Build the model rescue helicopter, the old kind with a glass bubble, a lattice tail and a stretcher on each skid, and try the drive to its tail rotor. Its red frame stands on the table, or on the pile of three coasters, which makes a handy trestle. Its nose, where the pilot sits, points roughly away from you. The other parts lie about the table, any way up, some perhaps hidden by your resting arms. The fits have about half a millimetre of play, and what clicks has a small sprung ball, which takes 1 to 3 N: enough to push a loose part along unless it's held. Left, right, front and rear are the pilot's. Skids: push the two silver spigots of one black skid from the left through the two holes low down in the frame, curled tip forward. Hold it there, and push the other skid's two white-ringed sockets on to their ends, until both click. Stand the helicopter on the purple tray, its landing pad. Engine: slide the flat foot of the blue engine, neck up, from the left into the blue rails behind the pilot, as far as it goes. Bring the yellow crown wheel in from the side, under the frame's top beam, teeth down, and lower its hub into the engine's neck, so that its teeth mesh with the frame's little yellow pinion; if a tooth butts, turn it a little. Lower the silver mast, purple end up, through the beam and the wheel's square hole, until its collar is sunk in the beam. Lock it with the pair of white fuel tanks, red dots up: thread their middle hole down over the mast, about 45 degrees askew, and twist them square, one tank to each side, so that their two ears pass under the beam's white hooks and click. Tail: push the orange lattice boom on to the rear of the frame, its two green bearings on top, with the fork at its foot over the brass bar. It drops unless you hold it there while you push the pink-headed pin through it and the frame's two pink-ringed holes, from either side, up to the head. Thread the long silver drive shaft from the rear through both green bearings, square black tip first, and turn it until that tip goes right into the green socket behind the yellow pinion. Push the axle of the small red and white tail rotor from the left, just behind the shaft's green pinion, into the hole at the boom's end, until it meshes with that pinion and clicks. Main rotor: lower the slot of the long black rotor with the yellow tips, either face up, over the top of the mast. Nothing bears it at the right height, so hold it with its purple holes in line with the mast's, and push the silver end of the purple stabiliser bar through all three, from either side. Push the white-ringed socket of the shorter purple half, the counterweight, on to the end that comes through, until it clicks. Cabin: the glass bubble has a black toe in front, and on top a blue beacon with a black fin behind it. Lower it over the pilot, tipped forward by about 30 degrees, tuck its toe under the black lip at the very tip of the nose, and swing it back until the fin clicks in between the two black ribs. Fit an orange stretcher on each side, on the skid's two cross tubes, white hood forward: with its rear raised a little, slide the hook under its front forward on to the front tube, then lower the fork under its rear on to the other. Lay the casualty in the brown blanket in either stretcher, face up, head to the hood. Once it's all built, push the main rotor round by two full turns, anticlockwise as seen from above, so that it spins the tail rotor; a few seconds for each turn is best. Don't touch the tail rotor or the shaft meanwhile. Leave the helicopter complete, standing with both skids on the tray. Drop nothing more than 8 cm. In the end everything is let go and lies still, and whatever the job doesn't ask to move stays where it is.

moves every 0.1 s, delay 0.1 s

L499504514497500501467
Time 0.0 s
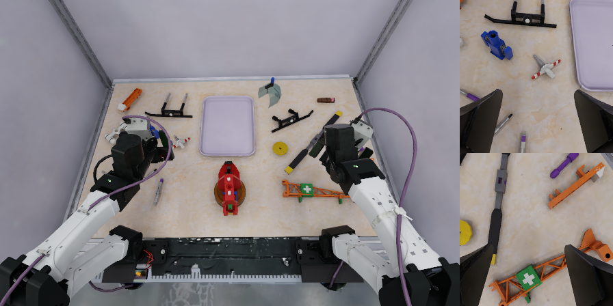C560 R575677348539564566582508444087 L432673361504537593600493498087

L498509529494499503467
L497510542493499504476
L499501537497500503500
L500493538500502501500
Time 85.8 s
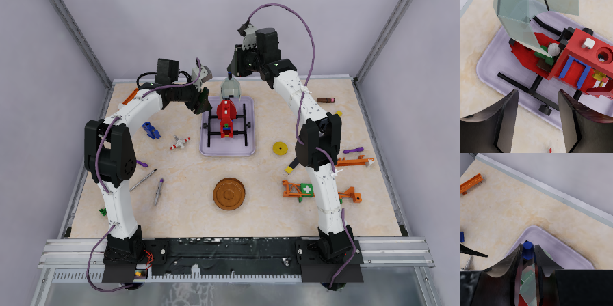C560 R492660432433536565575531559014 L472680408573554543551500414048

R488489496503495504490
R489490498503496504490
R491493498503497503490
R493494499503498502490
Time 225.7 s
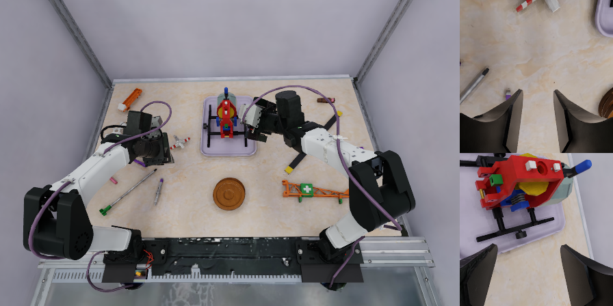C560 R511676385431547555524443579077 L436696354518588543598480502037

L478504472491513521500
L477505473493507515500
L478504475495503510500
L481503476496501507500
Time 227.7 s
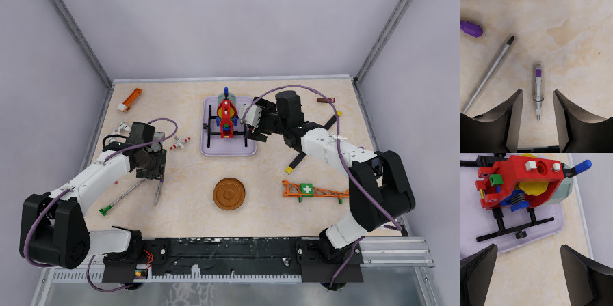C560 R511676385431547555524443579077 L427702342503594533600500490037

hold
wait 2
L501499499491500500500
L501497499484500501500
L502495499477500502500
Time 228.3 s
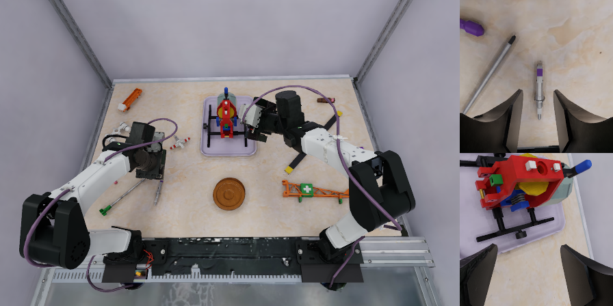C560 R511676385431547555524443579077 L427702342502595531600501490037

L502493499474500501500
L502492493472500501500
L501491489470500501500
L502496487476500500500
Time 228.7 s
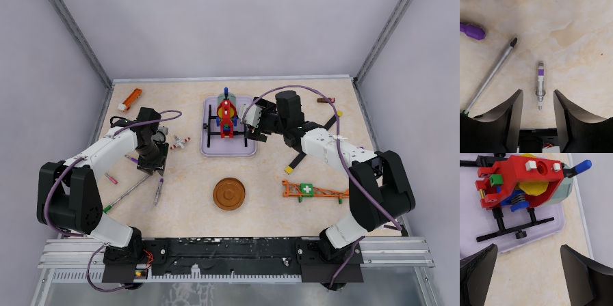C560 R511676385431547555524443579077 L427701345499599511599502490037

L502501485483500499500
L501505484489500499500
L502506488492500498500
L502509490493499498500
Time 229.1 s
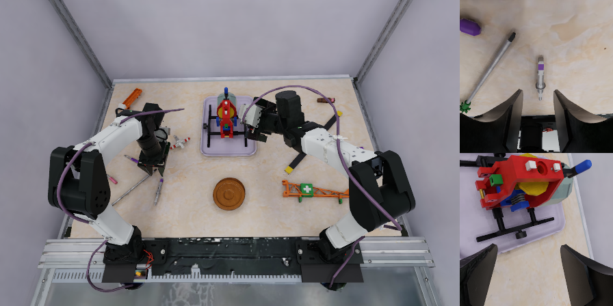C560 R511676385431547555524443579077 L427701344498600499599502490037

L502511490493499498500
L502509490493499498500
L502507492494499498500
L503505494495499498500
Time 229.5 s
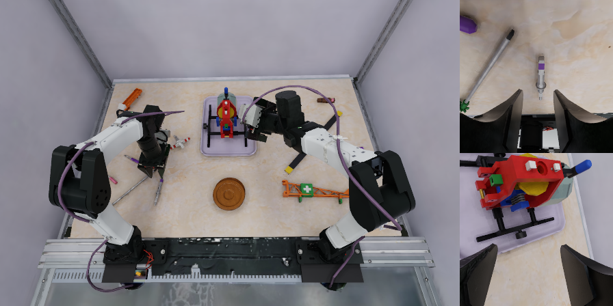C560 R511676385431547555524443579077 L427702343498600496599502490037

L503504495495499498500
L503504495495500498500
L503504495496500498500
L502503495496500499500
L501501496
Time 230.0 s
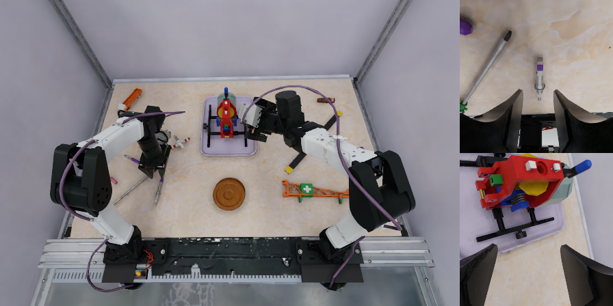C560 R511676385431547555524443579077 L427703342498600494599501490037

L501500497
hold
hold
hold
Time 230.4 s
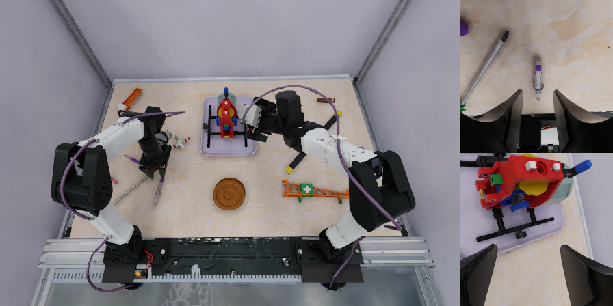C560 R511676385431547555524443579077 L428704342499600493599500490037

hold
hold
hold
hold
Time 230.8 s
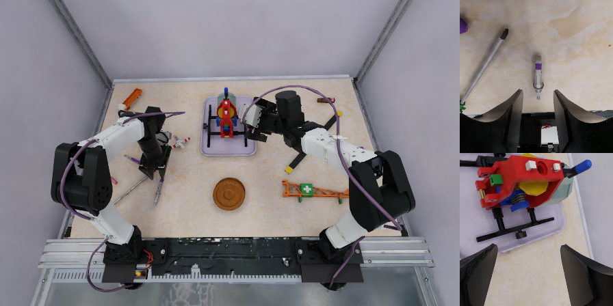C560 R511676385431547555524443579077 L427703341499600492599500490037

hold
L500503501
L500507500
L500514500501500502500
L500519499
L499519499
L500517502
L500514504503499502500
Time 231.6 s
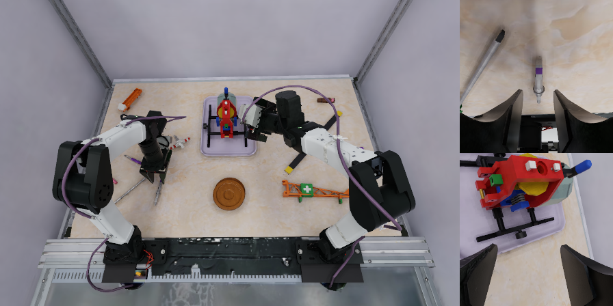C560 R511676385431547555524443579077 L427707340499599490599500490037

L500513504503499502500
L500513502
L500513502
L499514502
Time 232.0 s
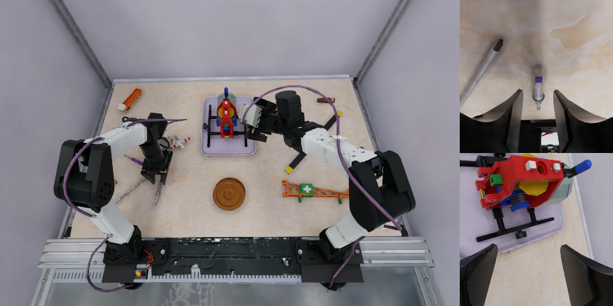C560 R511676385431547555524443579077 L427710340499600490599500490037

L499514502
L499511503
L499508503
L500505503
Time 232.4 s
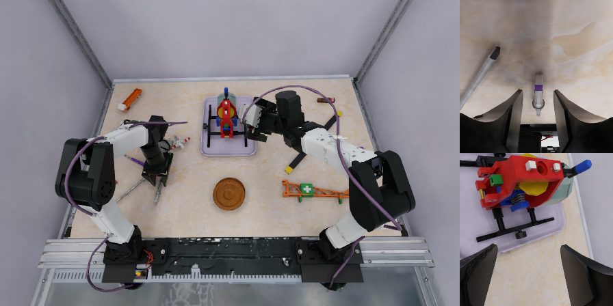C560 R511676385431547555524443579077 L427713339499599490599500490037

L499504503
L499504502
L499504501
L499503501
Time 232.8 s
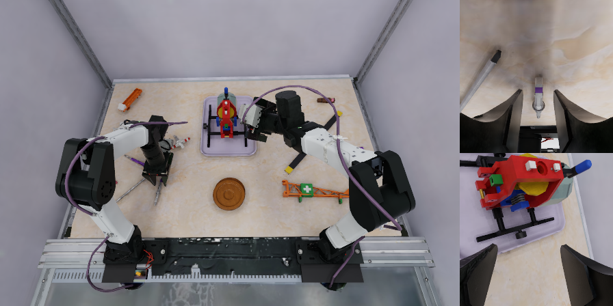C560 R511676385431547555524443579077 L427713340498600491600501490037

L500502501
hold
hold
hold
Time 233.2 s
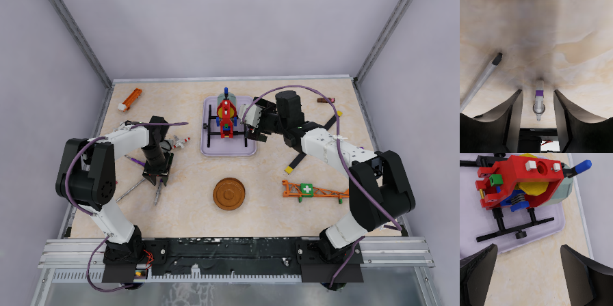C560 R511676385431547555524443579077 L427714340497600492600502491037

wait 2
L502499500500502498500
L504499502501503498500
L504499502501503498500
L503499502501502498500
L502499501501502498500
L502499501
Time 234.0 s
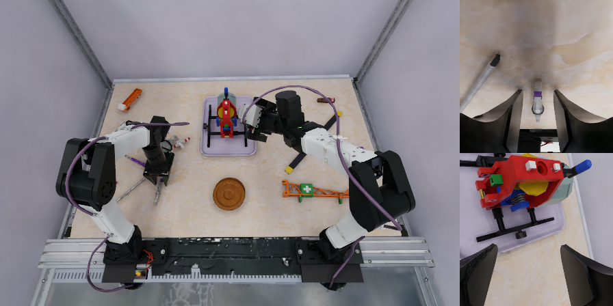C560 R511676385431547555524443579077 L428714341497600493599502490037

L502499501
L502499501
hold
hold
hold
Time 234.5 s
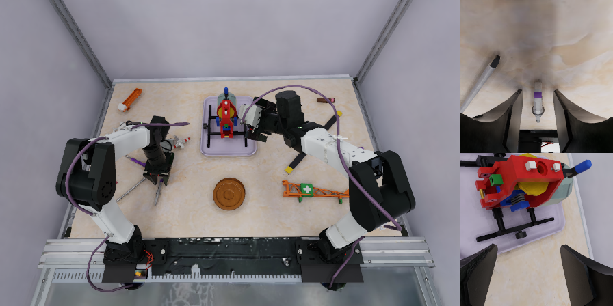C560 R511676385431547555524443579077 L428714341497600493599502489037

hold
hold
hold
hold
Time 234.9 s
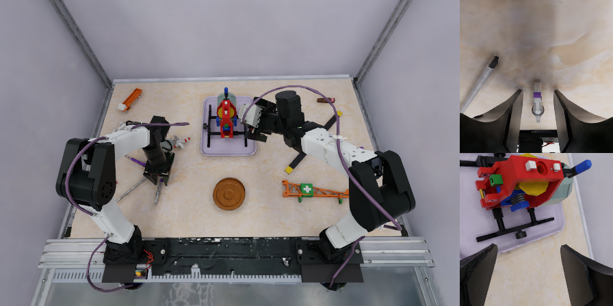C560 R511676385431547555524443579077 L428714341498600493599501488037

hold
L500499500500500500463
L500499500500500500463
L499499500500500500477
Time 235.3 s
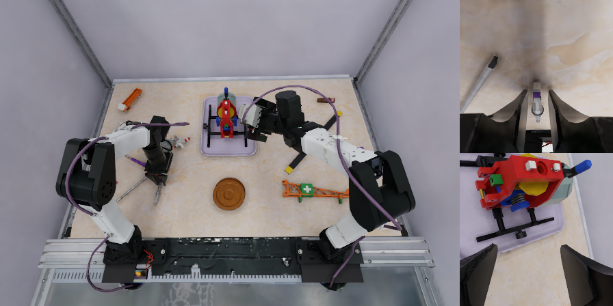C560 R511676385431547555524443579077 L428714341498600493599501488017

L499499500500500500492
L500499500500500500492
L500499500500500500492
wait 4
R500498503503495502500 L500491500
R499495507506490505500 L500483501
R498493509509485507500 L500471501
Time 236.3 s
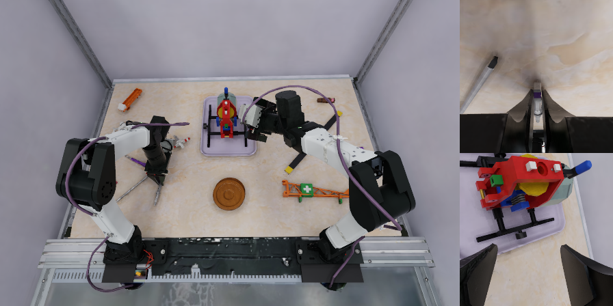C560 R511675385429545554523442578077 L428713341498600493599501488009

R498493512511483508500 L500461502
R495496510512481507500 L500464502502500500492
R492497509513480507500 L499471499502501501492
R492494510514479507500 L499478496501501501492
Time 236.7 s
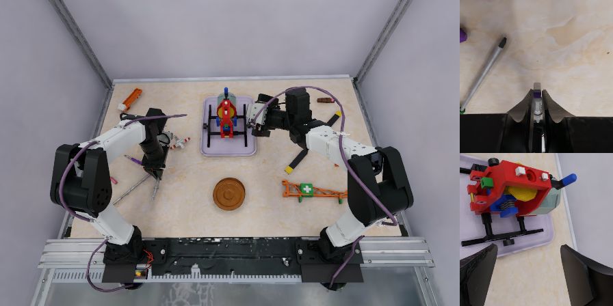C560 R512673388420536549518437575077 L428704343499600497599501488009

R492490512515479508500 L500481497501502502492
R493490509512484506500 L502476501504503502492
R494489506509489504500 L503470504507504502492
R494491502506493503500 L505461507511505502492
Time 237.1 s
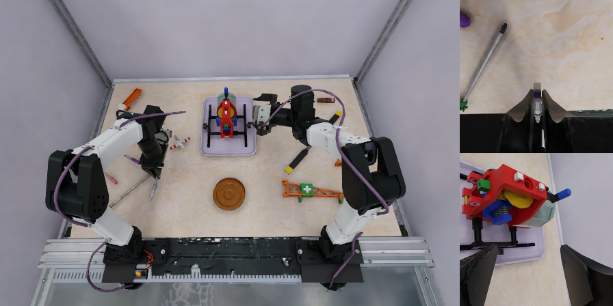C560 R511673391412527539510430571077 L429699341499600499599501487009

R496494502503495502500 L505454509514506502492
R497496502502497501500 L503461508512505503492
R498498503 L504462509512505503492
R500501503 L505462511512505504492
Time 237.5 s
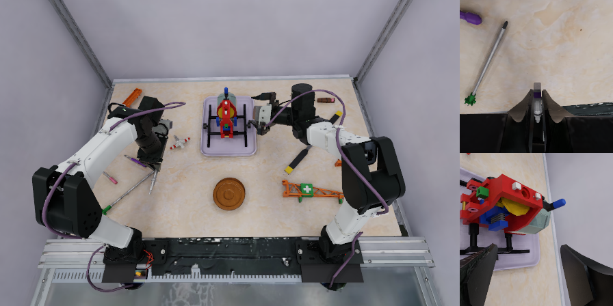C560 R510670391410524536508427568077 L431687343500599512598502481009

R500503502 L508458514514506504492
R501504501 L505467511511505503492
L506467513513505502492
L508467515514505502492
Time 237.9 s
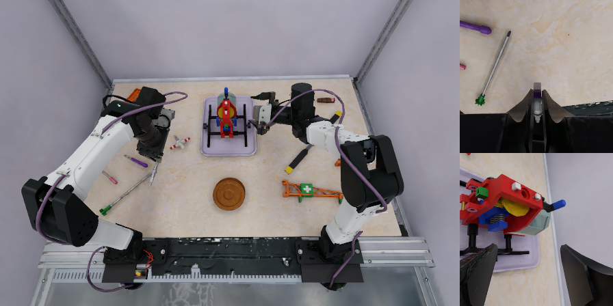C560 R509671392410524535508427568077 L435676346501597524597505476009

L513462519516506502492
L518458524519506501492
L518457526521505500492
L517462525520504500492
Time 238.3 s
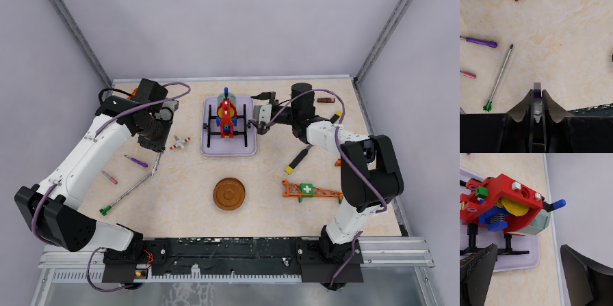C560 R509671392410524535508427568077 L440666350504593537595508470009

L520463530521503499492
L524462535524503498492
L524463537524503497492
L527464540525502496492
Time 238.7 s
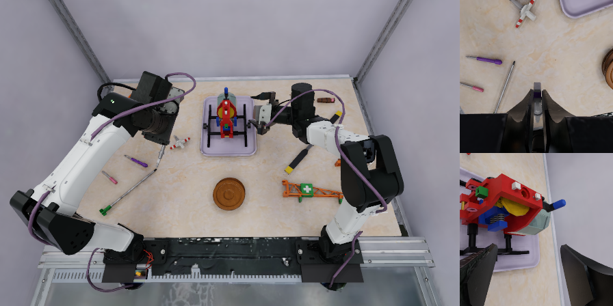C560 R509671392410524535508427568077 L447657355509585551593512465009

L529464543526501495492
L529465542525500494492
L532466544526500493492
L534466547527499492492
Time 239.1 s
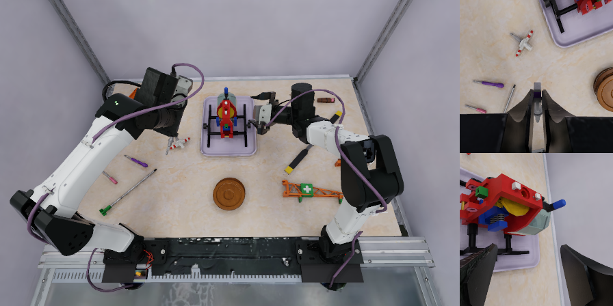C560 R509671392410524535508427568077 L453651361513576563592514464009

L533469545526499492492
L535473547526498491492
L537479548526497490492
L533485543522497491492
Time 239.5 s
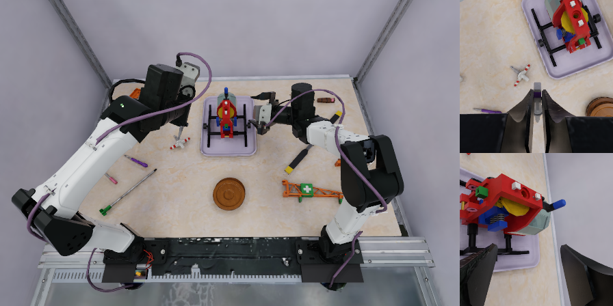C560 R509671392410524535508427568077 L462644370520561577592515465009

L535486544524496490492
L536483546526495488492
L531483540523495489492
L533484541525494487492
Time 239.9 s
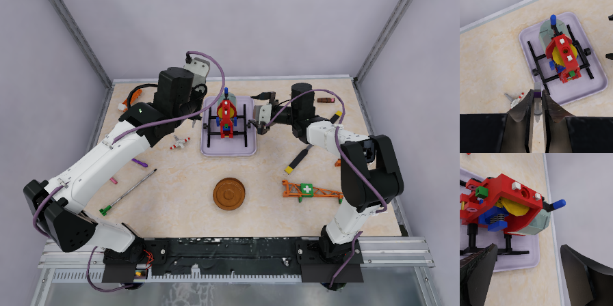C560 R509671392410524535508427568077 L470643379523546586593514467009

L534484541527493484492
L535487541529492482492
L534487540529492480492
L524483532524493483492
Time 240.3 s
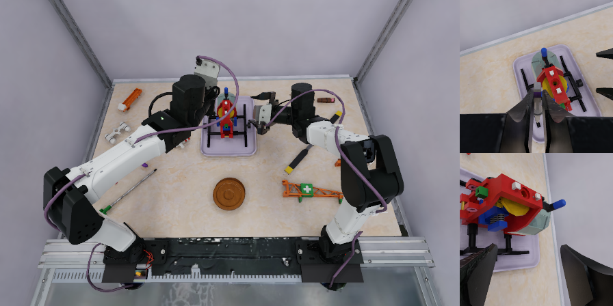C560 R509671392410524535508427568077 L480645388524527593595511472010

L519482527521494485492
L515481522517495487492
L515487519514495489492
L514497516511496491492
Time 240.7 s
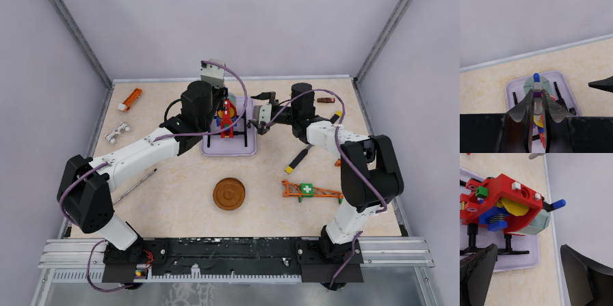C560 R509671392410524535508427568077 L485643394523511597597505476010

L511498512508497493492
L507499509507497494492
L503499506506497495492
L502503505505497496492
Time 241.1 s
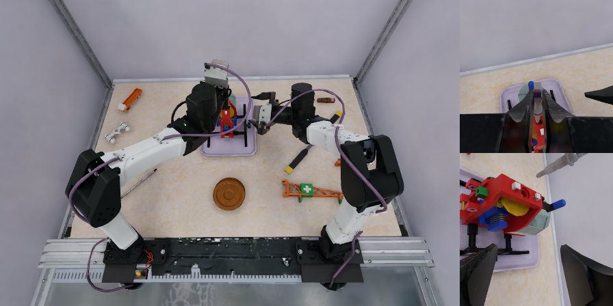C560 R509671392410524535508427568077 L488644397522505597597502477010

L502508505504498497492
L503510505503498497492
L503508505503498497492
L503505505503498497492
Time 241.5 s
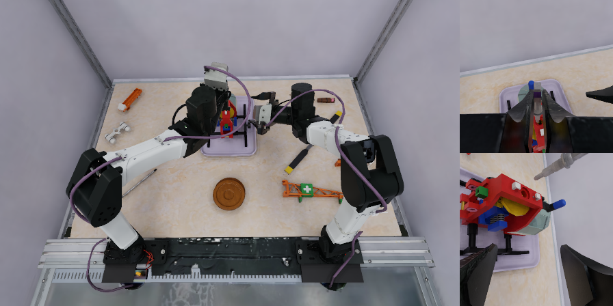C560 R509671392410524535508427568077 L488646397522505597597502478010

L503502505504498497492
L502500505504498497492
L502501505503498497492
L502501504503498498492
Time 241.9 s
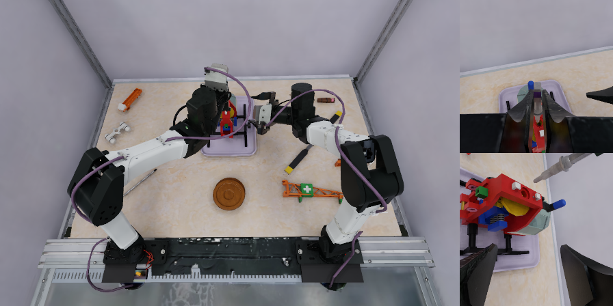C560 R509671392410524535508427568077 L488647397522503598598502478010

L501499502502499498492
L501496501
L501495500
L501497500
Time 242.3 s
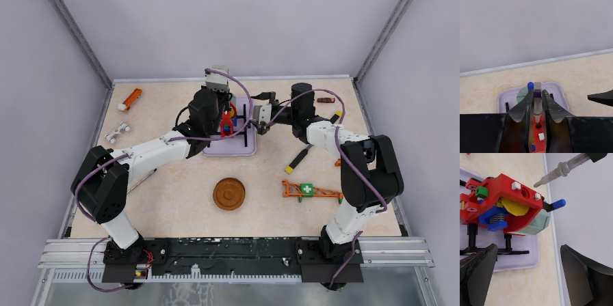C560 R509671392410524536508427568077 L488647398521501598598501479010

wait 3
L500503499
L501506499
L501508499
L501511499
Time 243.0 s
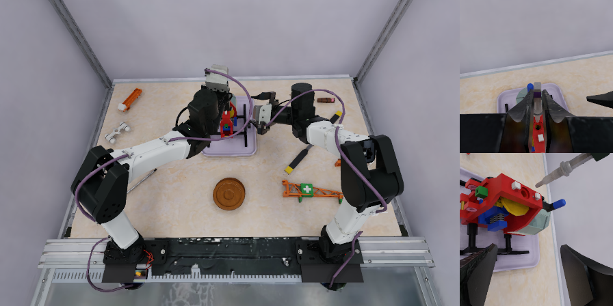C560 R509671392410524536508427568077 L488647398521501598598500479010

L501513500499501500492
L501514500
L501511500
L501507500
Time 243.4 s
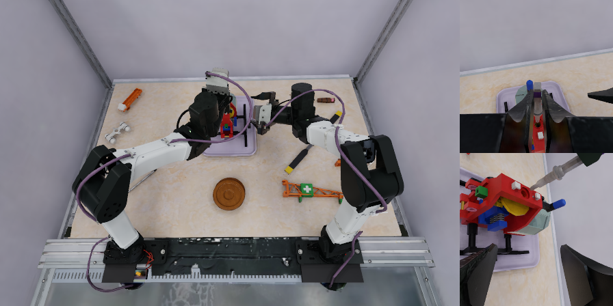C560 R509671392410524536508427568077 L488650398521501598598501479010

L501504500
L500503500
L500504500
L500504500
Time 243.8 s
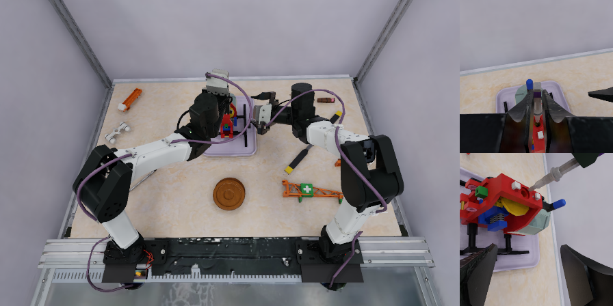C560 R509671392410524536508427568077 L488651398521501598598501479010

L500502501
hold
hold
hold
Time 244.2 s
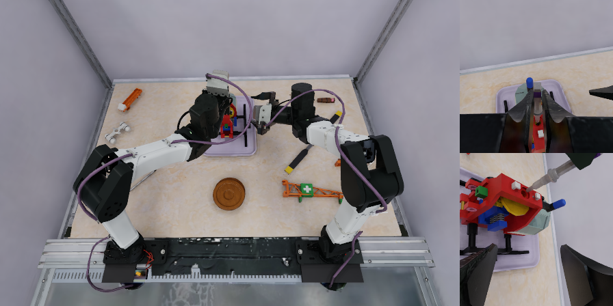C560 R509671392410524536508427568077 L489651398521501598598501479010

hold
L500501500
L500502500
L499504500
L499506500
L499508500
L500509500
L499507501
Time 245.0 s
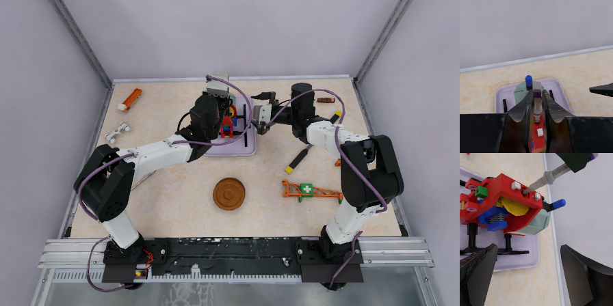C560 R509671392410524536508427568077 L489653398521502598598501479010

L499507501
L499507501
L500506500
L500504500
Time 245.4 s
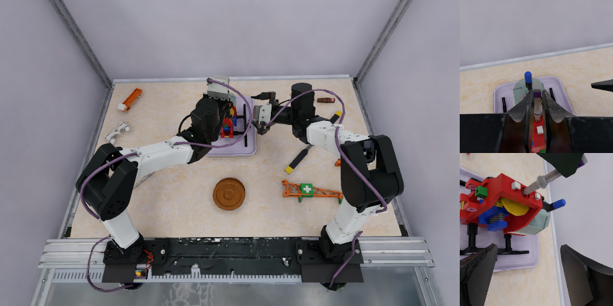C560 R510671392410524536508427568077 L489656398522502598598501478010

hold
hold
hold
hold
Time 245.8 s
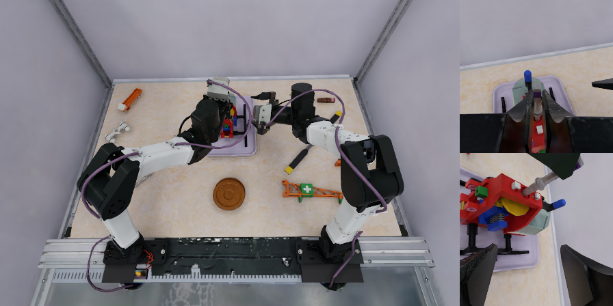C560 R510671392410524536508427568077 L489656398522502598598501478010

hold
L498500500
L497500501499499499492
L497500501
L497499501
L497499501
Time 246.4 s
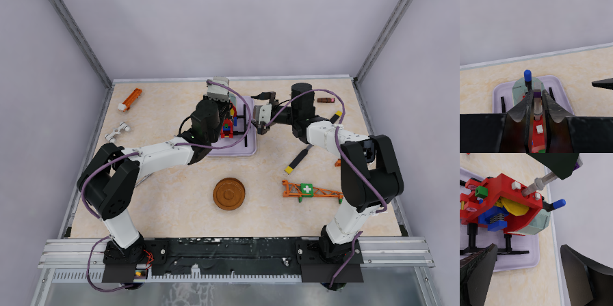C560 R510671392410524536508427568077 L489657398522502598598500478010

L498499501
L498499501
L498499501
L498499501
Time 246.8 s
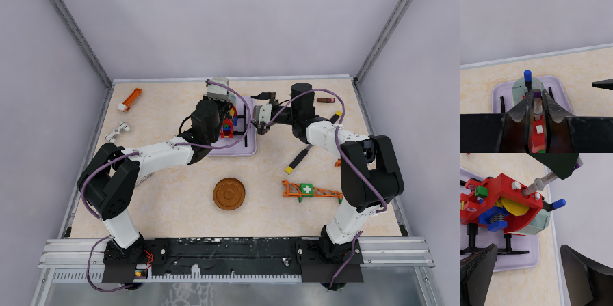C560 R510671392410524536508427568077 L489657398521502598598499479010

L498499501
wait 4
L499499500501500502492
hold
hold
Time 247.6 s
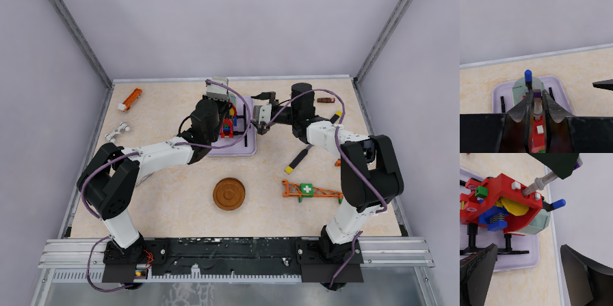C560 R510671392410524536508427568077 L488657398521502598598499479010

L500497499
L500497499
L500497499
L501497499
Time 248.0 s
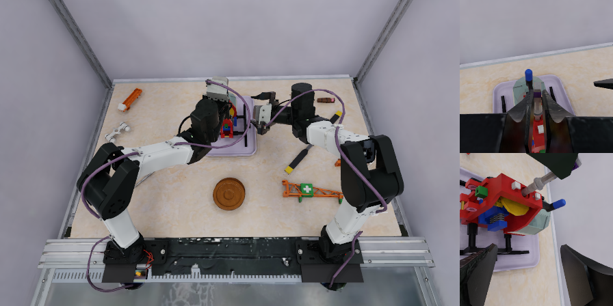C560 R510671392410524536508427568077 L488657398521502598598500479010

L500497499
L500497499
L500497499
L500498499
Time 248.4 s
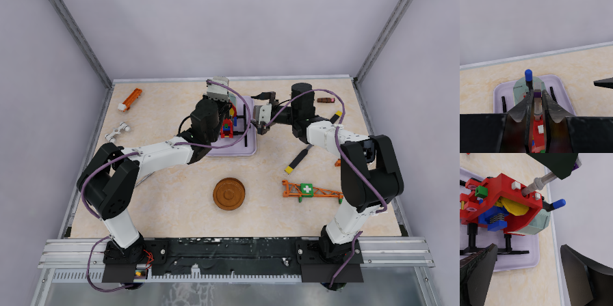C560 R510671392410524536508427568077 L488657398522502598598501478009

L500498499
hold
hold
hold
